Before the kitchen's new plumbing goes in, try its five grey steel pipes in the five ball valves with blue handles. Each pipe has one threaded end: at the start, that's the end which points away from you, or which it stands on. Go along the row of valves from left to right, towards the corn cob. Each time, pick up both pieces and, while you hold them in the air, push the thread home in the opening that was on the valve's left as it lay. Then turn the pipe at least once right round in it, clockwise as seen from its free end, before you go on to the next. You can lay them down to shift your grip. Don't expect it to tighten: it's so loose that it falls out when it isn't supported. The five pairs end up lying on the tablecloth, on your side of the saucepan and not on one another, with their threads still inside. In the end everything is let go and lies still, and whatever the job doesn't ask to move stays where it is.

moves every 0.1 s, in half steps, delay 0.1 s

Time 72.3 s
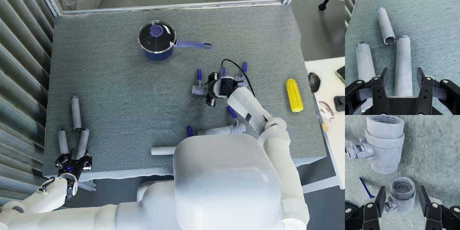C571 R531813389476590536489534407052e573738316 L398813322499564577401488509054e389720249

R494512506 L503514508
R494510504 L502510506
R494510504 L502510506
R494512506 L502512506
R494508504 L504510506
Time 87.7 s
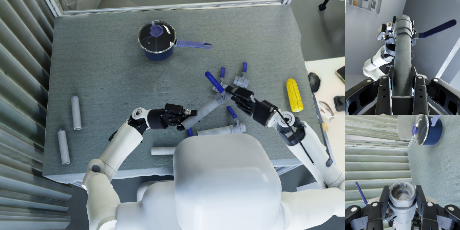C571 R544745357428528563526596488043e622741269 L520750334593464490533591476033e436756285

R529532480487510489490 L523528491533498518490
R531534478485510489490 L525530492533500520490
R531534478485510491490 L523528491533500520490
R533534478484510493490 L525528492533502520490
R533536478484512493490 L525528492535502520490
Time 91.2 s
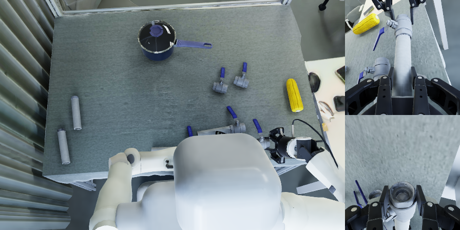C571 R591810328470590533504535407043e630730257 L558809329575556535497450587033e457755294

R502520500e501496512 L504516496506500498490
R502518496 L506516494
R502514498 L506512496504502498490
R500514500 L504510496
R500514500 L504512496
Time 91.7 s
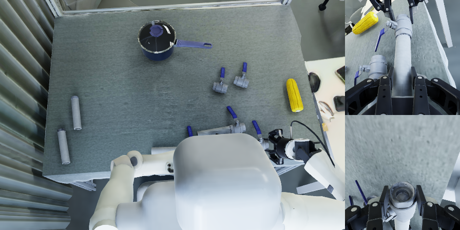C571 R592814328470590533504535407043e630731258 L558813329575555538497446584033e459756292

R500512500 L504510496
R500510498 L504506496
R500508498 L504504496
R500504498 L504502496
L504500496
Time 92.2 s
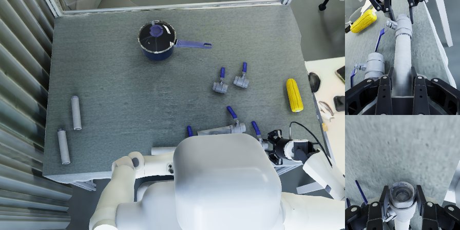C571 R592816328470590533504536407043e629732259 L558815329575555538497446584033e460757291

L504498494
L504498494
L504498494
L504498494
L504498494
L504498496
L504498496
L504498496
L504498496
L504498496
L504498496
L502498496
L502498496
L504498496
R500500500 L504500498498500500509
L506500500
L508500501500500500514
L500502504500498500506
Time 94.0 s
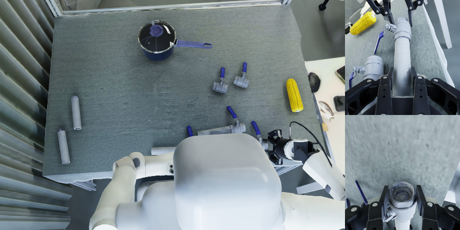C571 R591816328470590533504535407043e629732259 L561814328576554536497447585037e461757291

R502498500500502500514 L495506508500498502510
R502498500500502500510 L494508508500498502506
R506486496500500500508 L492484494500498502505
R510474493 L491460481
R515470491 L485446483494492500500
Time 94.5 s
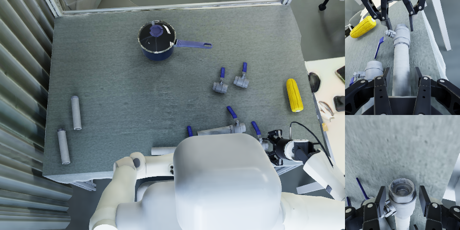C571 R592814327469589532503535406052e630730258 L562810324576554536497447585047e459757291

R515470491 L479444489488486497500
R515468491e520458499 L460454499484482495507
R515468491e520456501 L441464506480478495507
R514470493 L427476515482478497505
R510468497500504498500 L425482517486482497500
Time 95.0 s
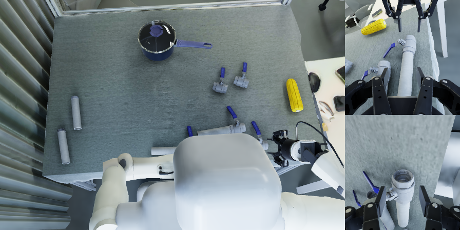C571 R594806325469590532503535406052e634722257 L553797323575554539482461590053e448756290

R506466502500506498500 L421490519486482499500
R502466506500506496500 L421494519488482499500
R497468516500506496500 L421496519490482501500
R493472522500506498500 L421498519488484501500
R490476529500506500500 L421500519490484499500
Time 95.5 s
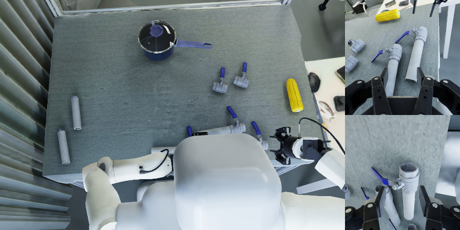C571 R593798327473590533498534406052e635719258 L535793326571556542469471591054e433754286

R486480531500506500500 L419500521492484501500
R484484533 L419502519490484501500
R484488533502504498500 L419502521492484501500
R484490535500506498500e492512528 L419504519492486501500
R484490533e492510532 L421504519492486501500
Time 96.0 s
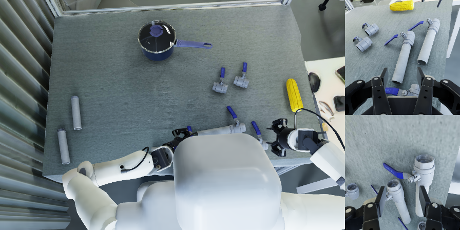C571 R589796333474591533495533406052e633723262 L517791329567558546458479588054e420750280

R488490537502504498500 L419504521494484502500
R486494535 L419506519494484502500
R482496533500504500500 L419506519494484502500
R484496535500506500500 L419506519494486502500
R484496535e490506533 L419508519492486503500
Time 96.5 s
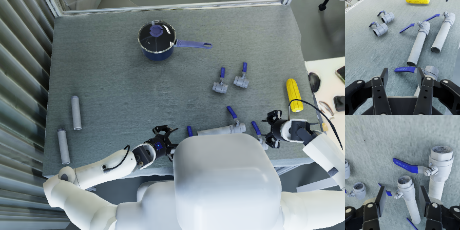C571 R584794342476591534492533406052e630728269 L499791333563559551448484584054e409743275

R484496533502504500500e492500536 L419508519494484504500
R488496535 L421506519494484502500
R486498535500504500500 L419508517494486502500
R484500533500504500500 L417508519496486502500
R484498533500504498500 L417510519494484504500
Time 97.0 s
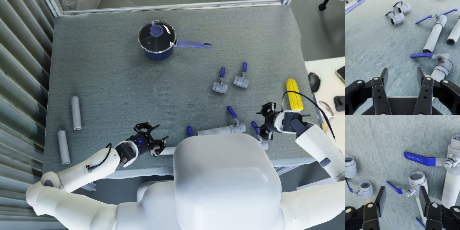C571 R580794349477591535489533406052e627731277 L482791337558560555438489578054e401736269

R482500531500504500500e486502533 L417510519494484504500
R482500533e488498535 L419508519496484502500
R488500535500504498500 L417510517494484502500
R484500535 L417510517494484502500
R482500533502504500500 L417508519496482504500
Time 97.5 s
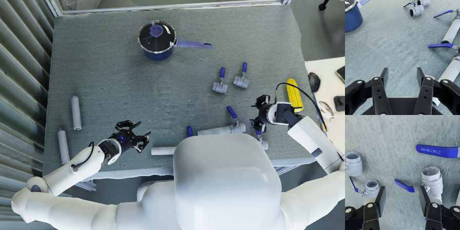C571 R575795357478591535487533406052e622733284 L464792342552562559429493570054e395730265

R484502531 L417510517496482504500
R486504531500504500500e484498531 L417510517496484502500
R484504531500504498500e484494533 L417510517496484502500
R486500535 L417510519496482502500
R484502533500504500500 L419510517496482502500
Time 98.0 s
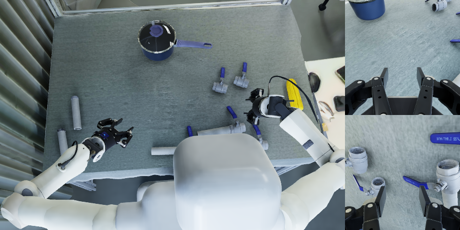C571 R570796365479591536485533407052e617735291 L446793346544563564420496560054e392725262

R484504531 L419510517496482502500
R484504531500504500500 L419510517496480502500
R484504531 L417510517498480502500
R484504531500504498500 L419510515498480502500
R484506531e478494529 L419512515496478502500
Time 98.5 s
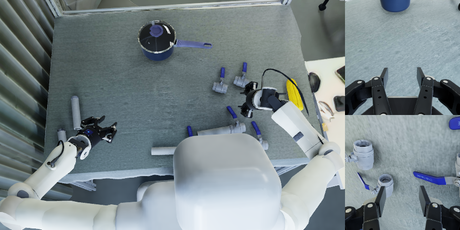C571 R565797372480591536482533407052e610737298 L428796350534564569411498546054e391723260

R484506531502504500500e480492529 L419512515498478502500
R486506531 L419512517498478502500
R486508531500504500500 L419514515498476502500
R484508531500506500500 L421514517500474500500
R484508531 L421516515500472500500
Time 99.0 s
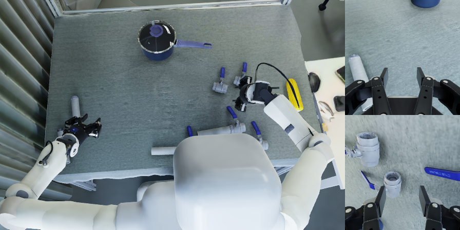C571 R560799379481591537479533408052e604737304 L410798354521564574404499528054e391724260

R484510527502504500500 L425518513502470502500
R488510523 L435518512502472502500
R491508517 L451514507500478500500
R495508516500504500500 L458512505502478500500
R495510516 L460514503502476500500
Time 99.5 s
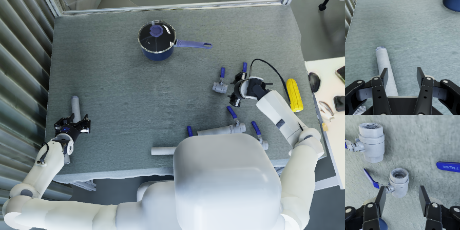C571 R557802385481590538478534409052e598737308 L397802357504562579400499506054e393727261

R495510514 L466514502502480500500
R497508512502504498500 L472510502502484500500
R499504508 L478508499500488502500
R502508504 L482508499500488502500
R504512506500504500500 L482510499502484500500
